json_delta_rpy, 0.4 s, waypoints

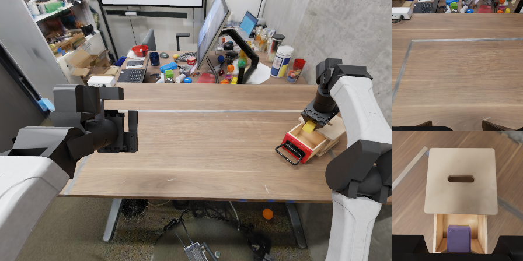R 501 -374 161, 32 -41 -86, -81 -58 -2, 28. L 340 247 246, 78 0 -63, -1 -100 -1, 74. Camera 17 39 642, 69 1 -73, 1 -100 0

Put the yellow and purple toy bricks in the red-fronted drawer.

{"right": {"position": {"x": 15.1, "y": -13.7, "z": -56.7}, "rotation": {"roll": 0.7, "pitch": 0.7, "yaw": -1.4}, "grip": 0.00}, "left": {"position": {"x": -0.1, "y": 0.0, "z": -0.2}}}
